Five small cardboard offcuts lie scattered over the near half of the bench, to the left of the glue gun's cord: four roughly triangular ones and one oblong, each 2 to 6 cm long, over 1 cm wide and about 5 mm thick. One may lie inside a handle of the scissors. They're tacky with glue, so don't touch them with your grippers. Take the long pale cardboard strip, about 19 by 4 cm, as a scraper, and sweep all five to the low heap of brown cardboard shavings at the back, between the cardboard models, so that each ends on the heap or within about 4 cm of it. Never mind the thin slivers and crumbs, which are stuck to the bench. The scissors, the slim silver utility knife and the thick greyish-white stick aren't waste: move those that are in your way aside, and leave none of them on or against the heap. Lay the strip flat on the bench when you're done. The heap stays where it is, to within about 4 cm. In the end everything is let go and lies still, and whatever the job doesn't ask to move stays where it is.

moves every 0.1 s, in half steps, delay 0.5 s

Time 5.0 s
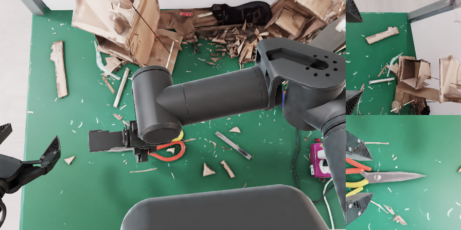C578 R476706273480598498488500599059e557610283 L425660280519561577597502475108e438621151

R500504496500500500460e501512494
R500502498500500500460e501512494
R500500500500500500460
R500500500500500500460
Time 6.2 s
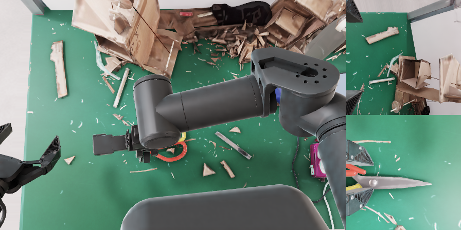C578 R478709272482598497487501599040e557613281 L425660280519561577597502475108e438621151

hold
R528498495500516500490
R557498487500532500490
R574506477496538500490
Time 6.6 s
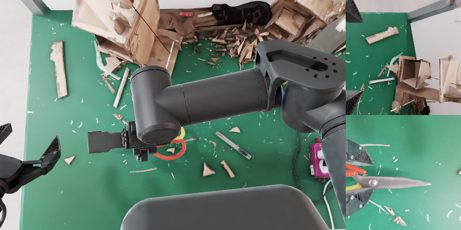C578 R477703273481598498487500599040e558612282 L425660280519561577597502475108e438621151

R570506476496538502490e581522484
R570506478496538500490e583510486
R579506485500536498490
R576506481500536500490
R573504473496536500490
R572504475496538500490
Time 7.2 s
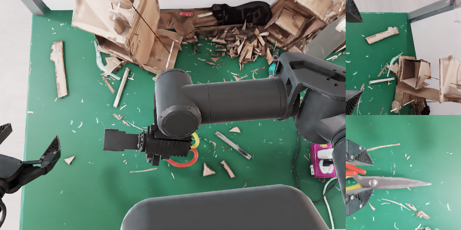C578 R487702271480598503509499600040e569619278 L425660280519561577597502475108e438621151

R572504479498538500490
R574504475498538500490
R574502475498538500490
R574504475498536500490
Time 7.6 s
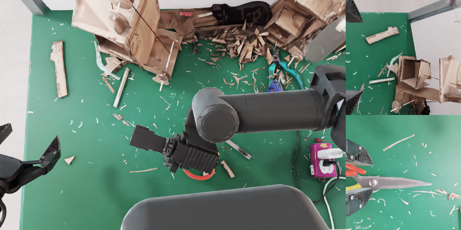C578 R502703268482598508535499594041e586621273 L425660280519561577597502475108e438621151

R574504477498536500490
R574504477498538500490
R574502477498538498490
R574502475498538498490
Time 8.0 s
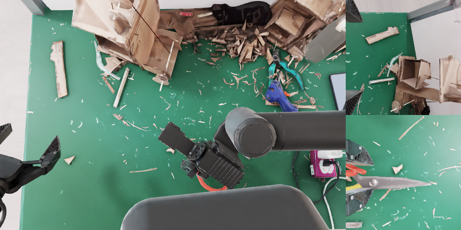C578 R516703265484598513559499580041e603623264 L425660280519561577597502475108e438621151

R572502477498538500490e558474429
R574504475498538500490
R574504475498538500490
R574504475498536500490
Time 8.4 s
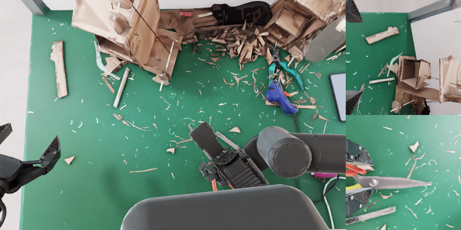C578 R531703262488598516579500562041e617620251 L425660280519561577597502475108e438621151

R576502477498536498490
R576502475498538498490
R574502475498538500490
R546504478498522500490
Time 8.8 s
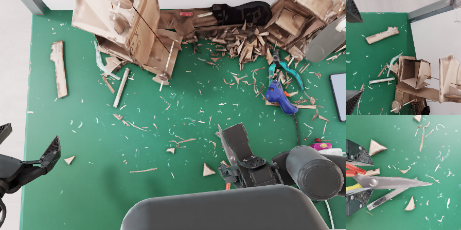C578 R546703259492598519593500538041e628614238 L425660280519561577597502475108e438621151

R538512481498516498490
R536516484498520500490
R546518482498522498490
R529512487498512498490
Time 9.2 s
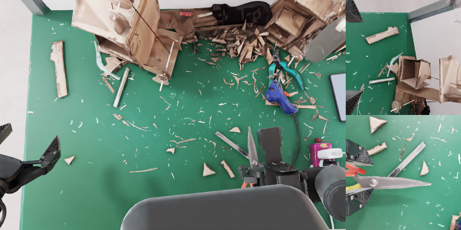C578 R562703255498598520600501508041e636603228 L425660280519561577597502475108e438621151

R513516490
R503522494
R501524494500502500490
R501520494
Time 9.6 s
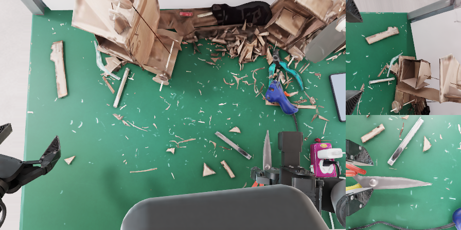C578 R568705254500598520600500496041e638599225 L425660280519561577597502475108e438621151

R501516492
R501514494
R499514494
R500512496
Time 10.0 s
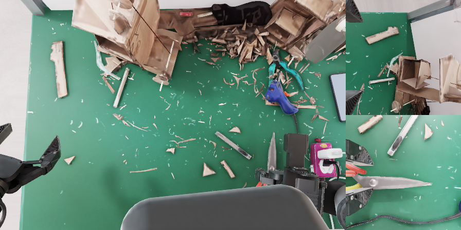C578 R571709253502598520600500492041e638598224 L425660280519561577597502475108e438621151

R499512494
R499510494
R499506494498502500515
R500502496498502500515
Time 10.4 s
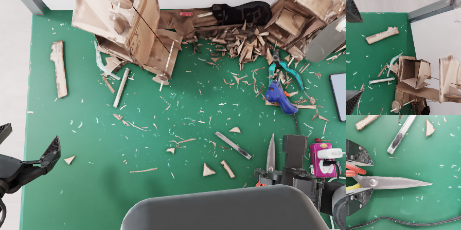C578 R572711253502598520600500492041e638600224 L425660280519561577597502475108e438621151

R500502496500500500513
R500502498500500500506
R502502496
R502502496
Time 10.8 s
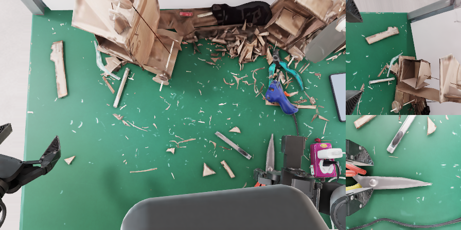C578 R572713253502598520600500491041e638601224 L425660280519561577597502475108e438621151

hold
hold
hold
hold
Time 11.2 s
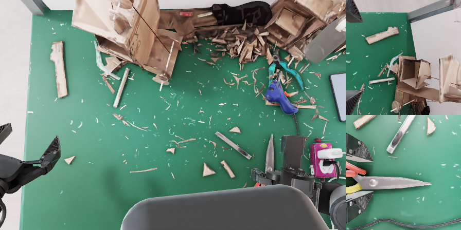C578 R571713253502598520600500491054e637602224 L425660280519561577597502475108e438621152

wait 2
R498488500500498500500 L498506504496498500492
R498476502 L497512510494496501492
R497468506500496500500 L500510516494496501493e456506517
R497468510 L500510516494498501500e452502518
R495468511502496502500 L495514513492498503500
R495466511 L494514515494496503500
R495466511500496500500 L498512516494496503500
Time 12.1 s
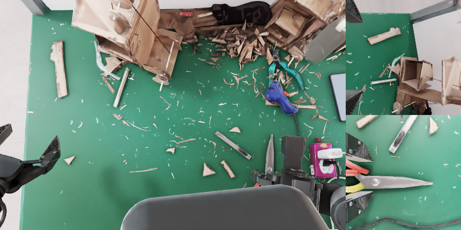C578 R571712251502598519600500491054e638601224 L424662280517563576597502476106e436621152

R497478510 L499508512e470504518
R492486515502492500500 L500508516496498500493e465508526
R488490516500486500500 L492518515490494501493
R485490522500484500500 L492520521488494501494
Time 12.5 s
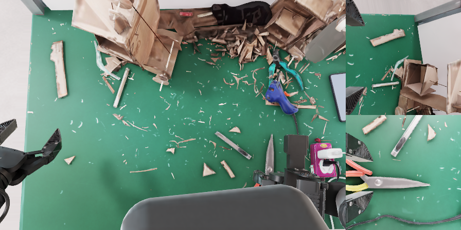C578 R571706251501598518600500494054e639597224 L423664283514566573598502479100e429624157

R485490524500484500500 L495516527490494501500
R486490522500486500500 L497512525492494501500e474526553
R487494524500486500493 L499512524494496501492e476522551
R487498524500486500493 L490518521490494503492
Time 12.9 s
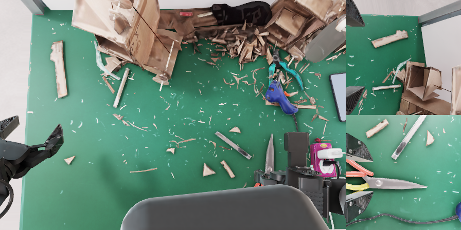C578 R570703252501599517600500499054e639595224 L423667285512570570598502482098e424627162

R485498524500484500495 L495520523490494501493
R485496522500484500500 L497516529492494499500e462506557
R486496522500486500500 L492516521490494501500
R486498522500486500500 L486518520490494501492
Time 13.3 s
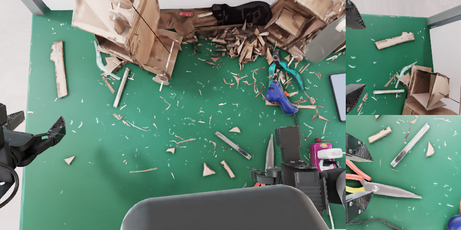C578 R567702254499599515600500510054e639596226 L422671289508575565599501486093e419634174

R486498522500486500500 L490520521490494499492
R485498522500484500500 L492522521488494499494e467492546
R485498522500484500500 L492522521488494501500e469492546
R486496522500486500500 L492520521490494501500
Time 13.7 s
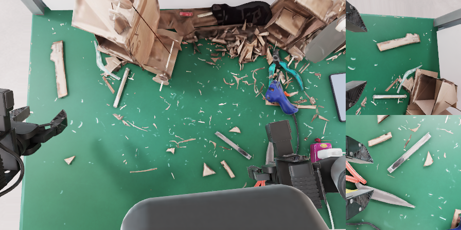C578 R565702257497599513598500521048e637599229 L421675292505580560600501490085e415638185

R486496522500486500493 L496520521490494499492
R485498522500486498493 L494520521490494499492e459470531
R485498522500484498495e484526518 L495520523490494499493e447458528
R485498522500484500500 L492526515486494502500
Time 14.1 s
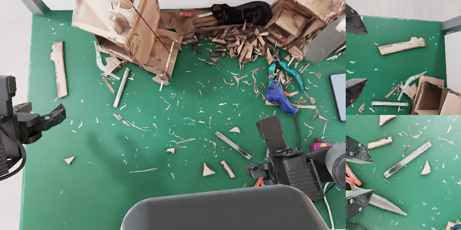C578 R562702259496599510595500532048e636602233 L419679296501585553600501495078e408637194

R486498518498488500500 L496524515488494499500
R486498516498486500500 L494520519490494499492e466466532
R485498524500484498500 L494520521490494499492e462458535
R485498522500484498500 L492522517488494501494
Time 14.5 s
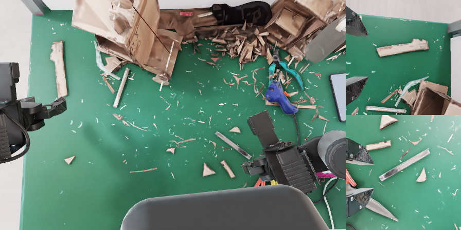C578 R560702261496600508591500542043e633605237 L418683300499588548600501500072e403634202

R482498520500484500500 L494522517488494499500
R486498518500486500500 L494518519490494499500
R486498518500486498493 L492518521492494499492e493486539
R486498516500486498493 L494518521492494499492e493486539
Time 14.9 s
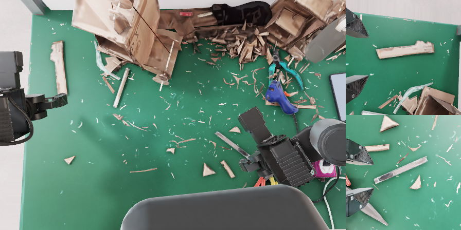C578 R558702264496600505586500551042e631608240 L417688304498592540600500505066e396628209

R486498516500486500495 L492516517490494501493
R488498514500488500500 L494516517492496499500
R490498513500490498500 L496514517494496499500
R489498511500490498500 L497512512494496499500
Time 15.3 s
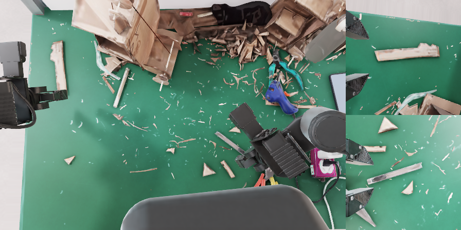C578 R555702266497600504580500560041e627611245 L416692307497595533600500509062e394625216

R491498511500492500500 L499510510494498499500
R493498511500492500500 L499508510494498499492
R493498511500492498500 L499508510496496498492e498492520
R491498509500494500500 L499508510496496498494e496490519
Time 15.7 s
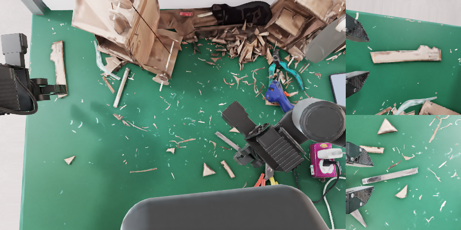C578 R553702268497600503574500567036e624613249 L415695310496596527599501513054e394624223

R493498509500494500500 L495508507
R495500511502494498500 L497506508496498500500
R493498511502494500500 L499508506
R493498507500494500500 L501508508496498498500
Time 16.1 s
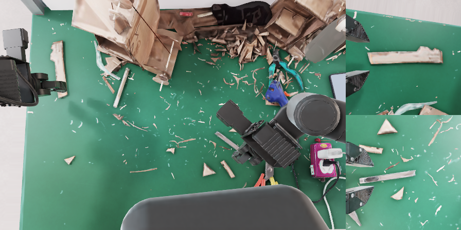C578 R552703270498600502570500571036e622614252 L414698312496597522599500515051e395624228

R495498509 L499508506
R493498509500494500500 L499506508496498498500
R495498509500494500500 L501506506e500492518
R493498509500494500500 L501506508496498498500e498490518
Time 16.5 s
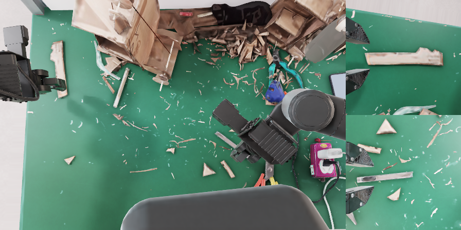C578 R550703270499600501567500575036e620614254 L414699314496598520599501517047e395624231

R495498509500494498500 L495506507
R495498509502494498500 L495506509496496500500
R495498509 L499506506
R497500506 L502504504
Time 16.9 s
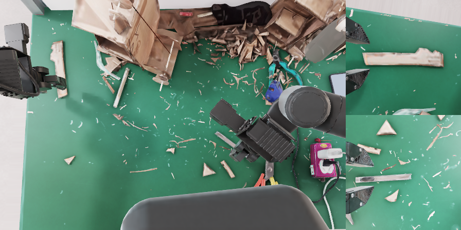C578 R550703271499600500564501577036e618615256 L414701315497598517598500518047e396624234

R499500506
R498498504
R498498504
R498498504
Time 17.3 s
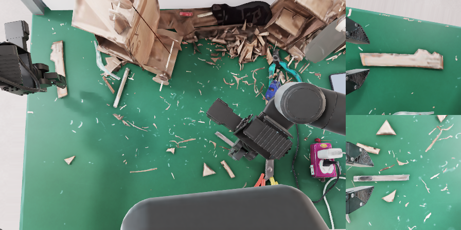C578 R549703272500600500562500579036e617615257 L413702316497599515598500520047e397623236

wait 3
R502512500 L502512498
R504524498 L502524498
R503530492 L503530494
R503530492 L503530494
R503526494 L501530494
R502528496 L502530496
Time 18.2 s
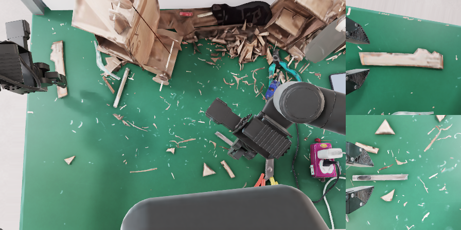C578 R549703273500600501561499579036e616615258 L413702316497599514598500520047e397623237

R500528496 L500530496
R500520496 L502522496
R500514496 L500514496
R500512498e499494506 L500512498e496494502
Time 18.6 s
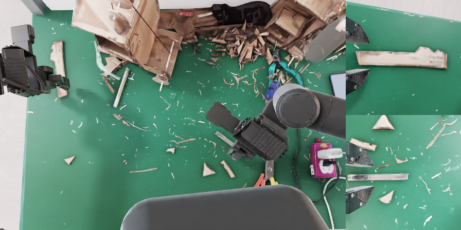C578 R549708273500600501561499579036e616617256 L413708316497599515598500520047e398625237

R498506496498500500464e501494506 L500508498500500500460e496492502
R502502500500500500464 L496500500500502502460
R500502500500500500474 L498498502500500500463
R500500500500500500489 L500500500500500500471
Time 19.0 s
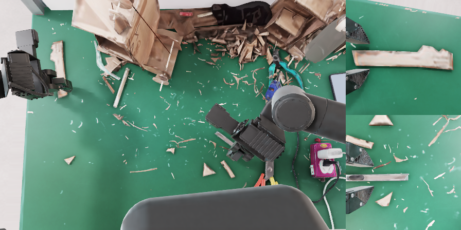C578 R550713272500600501561499579036e615619256 L414712316497599514598500520047e399626237

R500500500500500500489 L500500500500500500471
R500500498500500500489 L500500500500500500471
hold
R500488500 L500488500
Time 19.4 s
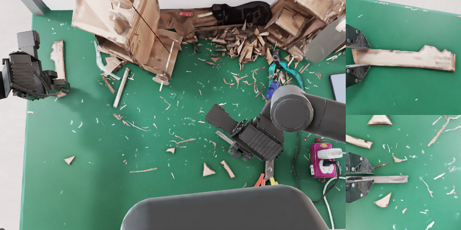C578 R549713273500600501561499579012e615618256 L414713315497599514598500519030e399625237

R500476500 L500476500
R500470502 L496468502
R500470502 L494468503
R500468504 L496468502
R500468504 L496468502
R500468504 L496466502
